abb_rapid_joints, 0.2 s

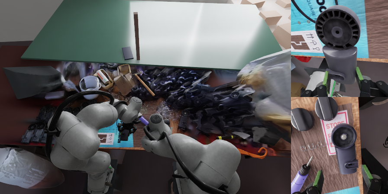R joints 6 -22 49 -168 30 149 120, 227 -72 107, 3 -2 -100, -100 2 -3, 81. L joints -4 -7 -31 -153 -1 121 -33, 242 155 115, -34 29 -89, -4 -95 -30, 56. Camera -175 -25 1260, 55 3 -83, 4 -100 -1
T_ROB_R: MoveAbsJ [6.3,-22.2,49.3,-167.7,30.0,149.2,119.6], vmax, fine, tool0;
T_ROB_R: g_MoveTo 81.0;
T_ROB_L: MoveAbsJ [-4.4,-6.7,-30.8,-153.3,-0.7,121.2,-33.4], vmax, fine, tool0;
T_ROB_L: g_MoveTo 55.5;

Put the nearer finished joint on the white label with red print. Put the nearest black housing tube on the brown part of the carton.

T_ROB_R: MoveAbsJ [3.3,-30.2,41.4,-165.1,29.2,137.5,113.7], vmax, fine, tool0;
T_ROB_R: g_MoveTo 80.3;
T_ROB_L: MoveAbsJ [-5.7,-3.0,-32.4,-149.6,-0.3,120.5,-37.0], vmax, fine, tool0;
T_ROB_L: g_MoveTo 15.2;
